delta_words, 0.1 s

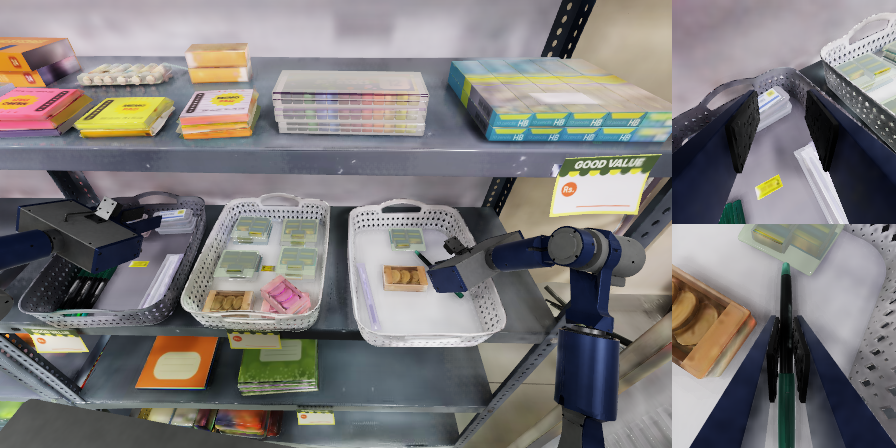R 218 530 448, -24 79 56, 87 -7 48, 9. L -383 420 489, 24 47 85, 90 23 -38, 35. Base. Head 10 42. Camera 551, 0 67 75, 100 0 0

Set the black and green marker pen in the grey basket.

R up 13 near 1 tipaway 1 close 9 L right 53 up 2 near 7 tipaway 4 cw 14 tipleft 10 close 1 B500500500 E500499
